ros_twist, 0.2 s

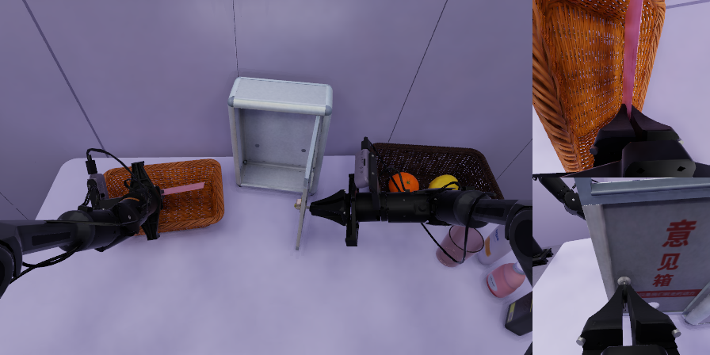R 373 -109 150, 18 92 -34, 98 -21 -5, 4. L 445 241 98, 73 -5 -68, 67 16 72, 1. Camera -1 1 709, 63 -1 -78, 0 -100 1

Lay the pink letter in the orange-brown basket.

right_twist: {linear: {x: 0.000, y: 0.000, z: 0.000}, angular: {x: 0.00, y: 0.00, z: 0.00}}
right_gripper: {position: 0.000}
left_twist: {linear: {x: 0.000, y: -0.002, z: -0.012}, angular: {x: 0.00, y: 0.03, z: 0.01}}
left_gripper: {position: 0.000}
